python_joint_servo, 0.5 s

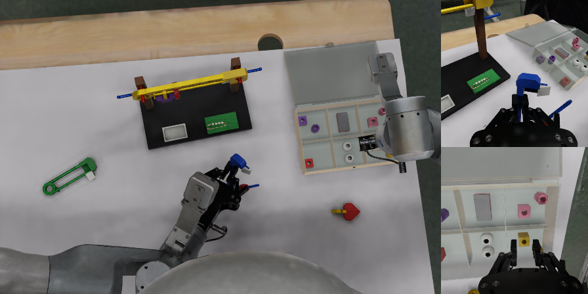R joints 42 62 -76 -107 123 40 -63, 329 -298 62, 11 -10 -99, 3 -99 10, 22. L joints -40 37 116 -110 -50 -20 55, 297 -22 100, 75 -54 -39, -55 -83 10, 5. Camera 133 11 1190, 19 -2 -98, -8 -100 0
right.servo_j([0.738, 1.089, -1.321, -1.863, 2.154, 0.703, -1.104])
right.gripper.move(0.022)
left.servo_j([-0.693, 0.640, 2.021, -1.914, -0.875, -0.341, 0.962])
left.gripper.move(0.005)

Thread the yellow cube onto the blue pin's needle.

right.servo_j([0.769, 1.076, -1.390, -1.829, 2.126, 0.679, -1.057])
right.gripper.move(0.021)
left.gripper.move(0.000)
